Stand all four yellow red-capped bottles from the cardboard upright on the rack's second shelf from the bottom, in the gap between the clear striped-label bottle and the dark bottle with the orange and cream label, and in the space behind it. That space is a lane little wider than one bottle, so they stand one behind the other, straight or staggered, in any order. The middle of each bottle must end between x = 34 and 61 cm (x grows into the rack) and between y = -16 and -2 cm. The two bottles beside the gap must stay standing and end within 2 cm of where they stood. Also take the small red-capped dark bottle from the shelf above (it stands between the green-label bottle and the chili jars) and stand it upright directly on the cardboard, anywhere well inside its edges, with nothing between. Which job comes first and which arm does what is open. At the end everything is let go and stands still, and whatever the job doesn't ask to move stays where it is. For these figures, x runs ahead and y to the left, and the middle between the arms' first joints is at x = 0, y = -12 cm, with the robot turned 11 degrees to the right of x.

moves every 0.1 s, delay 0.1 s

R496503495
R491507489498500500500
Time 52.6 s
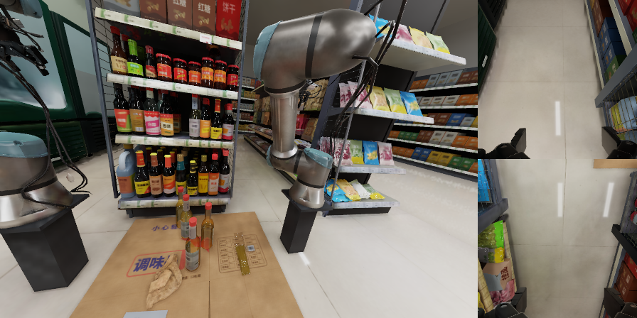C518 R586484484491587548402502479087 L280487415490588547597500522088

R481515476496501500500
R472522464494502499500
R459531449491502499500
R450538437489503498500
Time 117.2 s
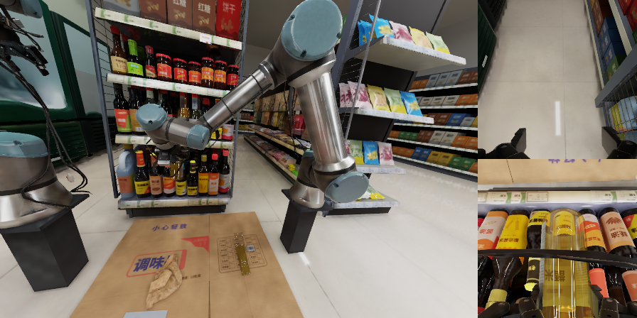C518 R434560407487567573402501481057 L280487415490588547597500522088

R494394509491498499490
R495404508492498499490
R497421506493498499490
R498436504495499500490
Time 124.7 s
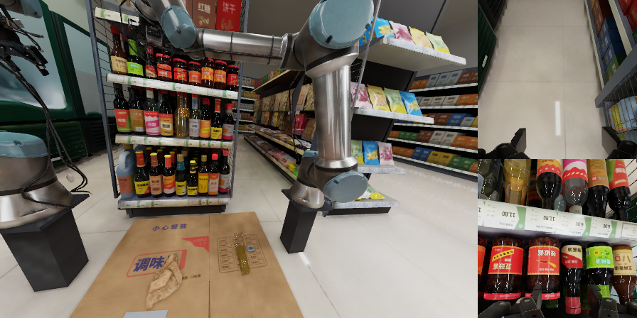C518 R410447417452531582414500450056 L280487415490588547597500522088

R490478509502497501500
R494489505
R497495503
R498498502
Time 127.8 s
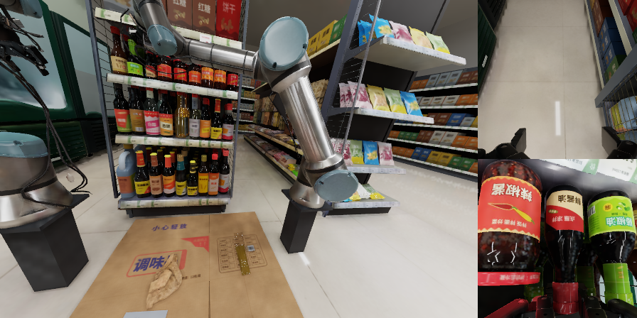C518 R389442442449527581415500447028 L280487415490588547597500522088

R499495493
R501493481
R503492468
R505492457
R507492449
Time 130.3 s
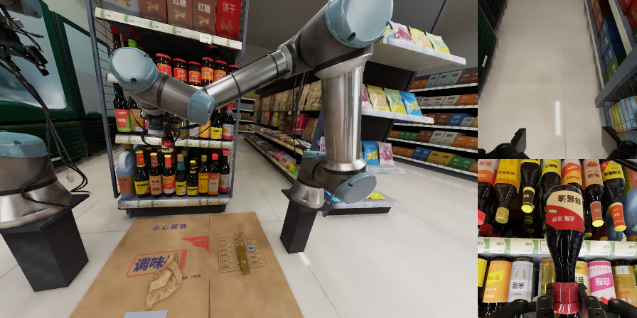C518 R433523393474539588404500471028 L280487415490588547597500522088

R554615487503510500490
R554615487504510500490
R554614487505511500490
R554614487505511500490
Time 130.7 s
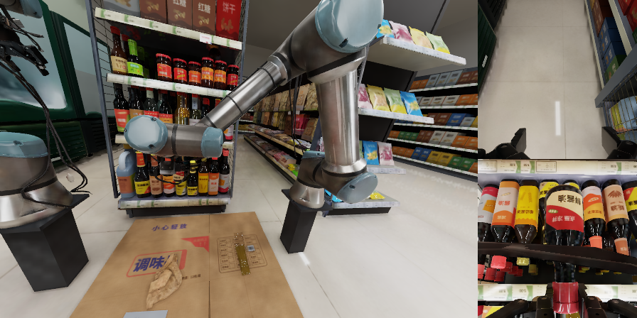C518 R446551390481538591402501480028 L280487415490588547597500522088

R554614487506511501490
R554614487506511501490
R555614487506510501490
R555614487507510501490
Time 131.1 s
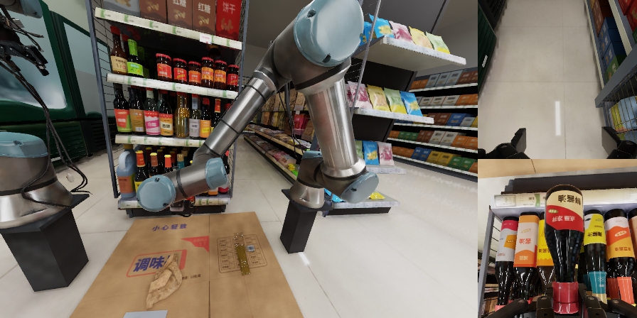C518 R458579387490534594401501489028 L280487415490588547597500522088

R554613487506510500490
R553611488506510500490
R547599489506510501490
R542588490505509501490
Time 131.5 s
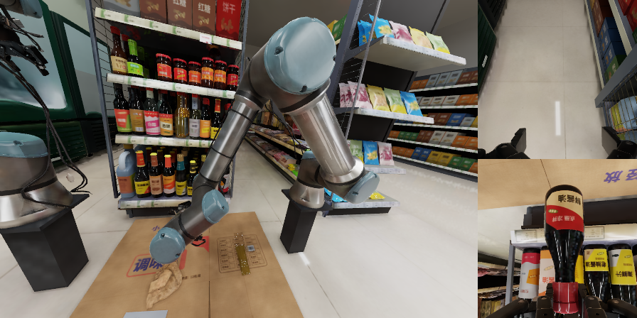C518 R471606384498529596400501498028 L280487415490588547597500522088

R531569492504506501490
R522552494503504501490
R514538496
R508528498
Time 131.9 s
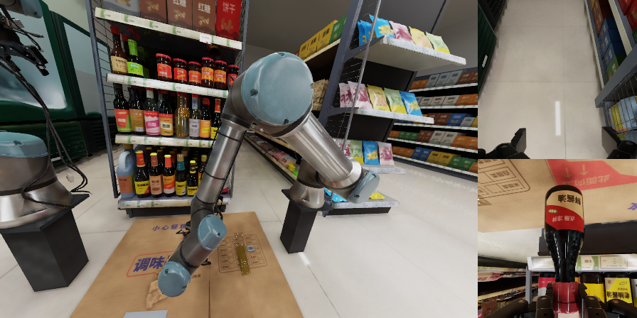C518 R479624382504526597400500504028 L280487415490588547597500522088

R504518499
R502511499
R500506499
R500503499
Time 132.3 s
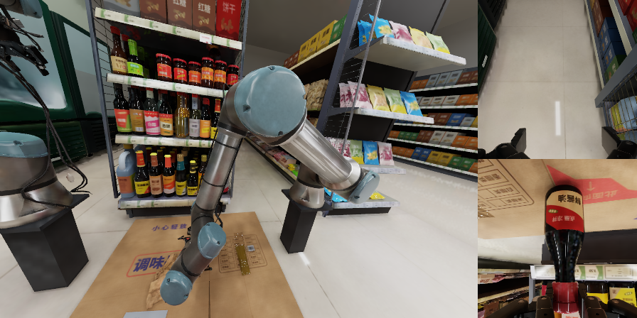C518 R481629382505525597400500505028 L280487415490588547597500522088

hold
hold
hold
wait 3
R500499500500500499524
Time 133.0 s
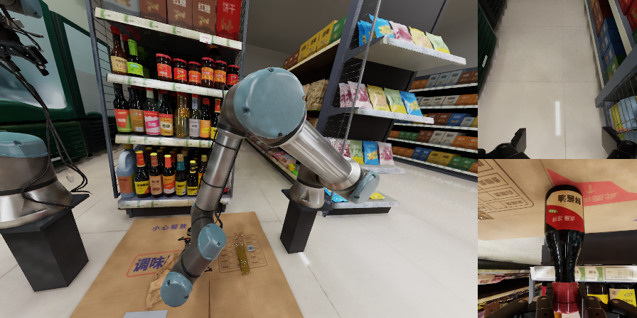C518 R481630382504525597400500505028 L280487415490588547597500522088

R500499500500500499524
R500494493500500499524
R499489487500500500524
R498475477500500500540
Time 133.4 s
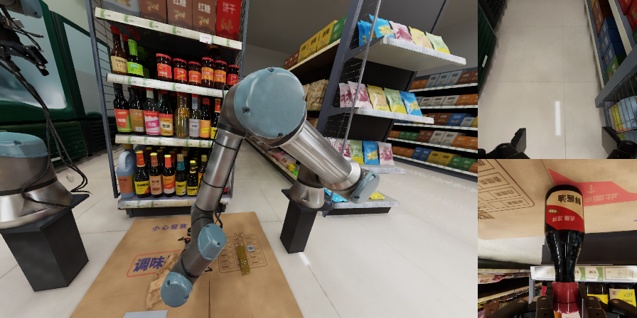C518 R481630381504525597400501504036 L280487415490588547597500522088

R497463470500500501540
R498444468500500501535
R498430469500500501535
R499432474500501500528
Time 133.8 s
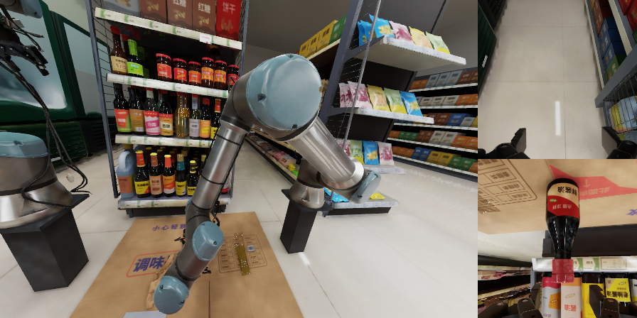C518 R480622375504525597400500504067 L280487415490588547597500522088

R499440480500501500512
R499458487
R500474492
R500485496
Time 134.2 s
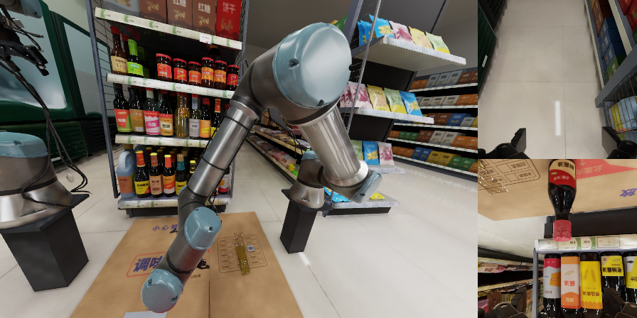C518 R480608370505525597400501505087 L280487415490588547597500522088

R500492498
R500496499
R499498499
hold
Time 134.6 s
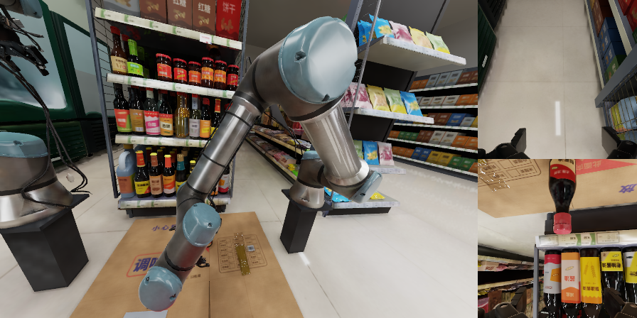C518 R480605369505525597400501505087 L280487415490588547597500522088

hold
hold
hold
hold
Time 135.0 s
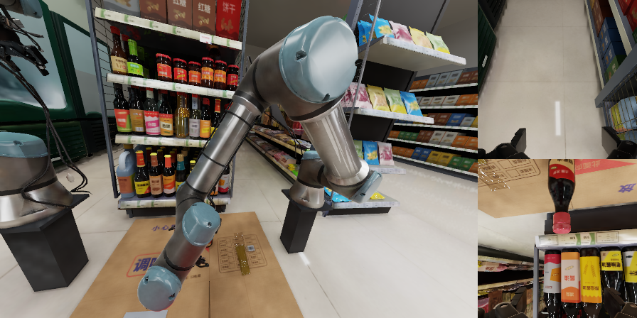C518 R480605369505525597400500505087 L280487415490588547597500522088

hold
hold
hold
hold
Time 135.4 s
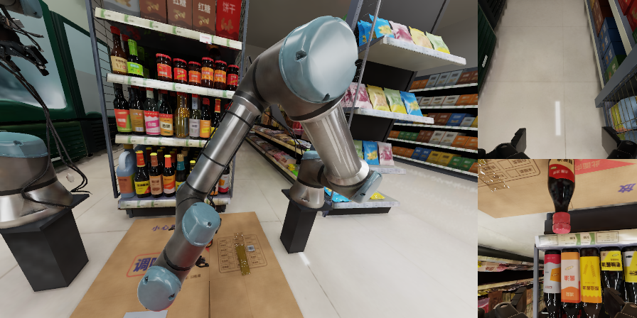C518 R480605369505525597400500505087 L280487415490588547597500522088

hold
hold
hold
hold
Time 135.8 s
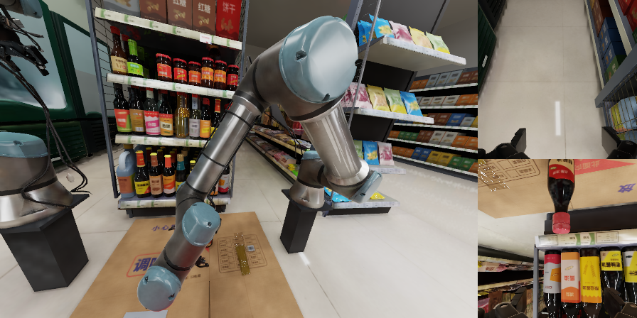C518 R480605369505525597400500505087 L280487415490588547597500522088

done
